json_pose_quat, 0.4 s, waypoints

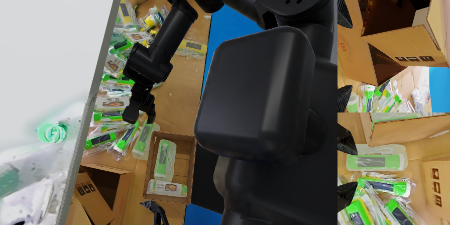R 327 -34 140, 1 36 -93, 100 -3 0, 51. L 224 301 260, 80 -13 -58, -14 -99 2, 95. Camera 156 101 1065, 7 -22 -97, -94 -33 0
{"right": {"position": [0.327, -0.034, 0.140], "rotation": [0.129, -0.707, -0.683, -0.130], "gripper": 0.051}, "left": {"position": [0.224, 0.301, 0.260], "rotation": [0.043, 0.887, -0.058, 0.455], "gripper": 0.095}}

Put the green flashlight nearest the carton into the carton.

{"right": {"position": [0.323, 0.031, 0.064], "rotation": [0.189, -0.711, -0.673, -0.082], "gripper": 0.052}, "left": {"rotation": [0.043, 0.887, -0.059, 0.455]}}
